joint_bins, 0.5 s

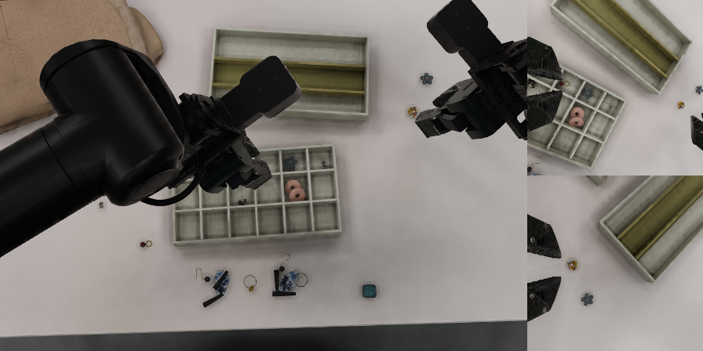R joints -39 -41 55 -82 -39 57 14, 482 -244 47, 26 22 -94, 65 -76 0, 24. L joints -45 26 -67 -94 45 68 -2, 413 3 75, 18 -33 -93, -87 -49 1, 14. Camera 157 3 943, 26 -1 -97, -4 -100 0

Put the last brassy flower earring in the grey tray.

123 147 136 161 139 112 135 66 125 172 110 93 119 112 104 56
